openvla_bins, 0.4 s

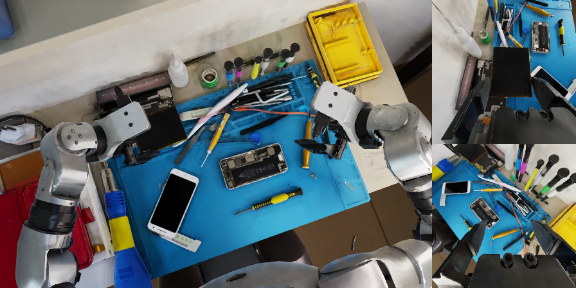R 157 -40 756, -58 -8 81, 41 -89 20, 78. L -121 -17 790, 60 -9 80, 37 91 -17, 67. Camera 867, 0 -17 -99

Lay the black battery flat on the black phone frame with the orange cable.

141 119 137 126 138 163 245 120 121 133 127 128 127 173
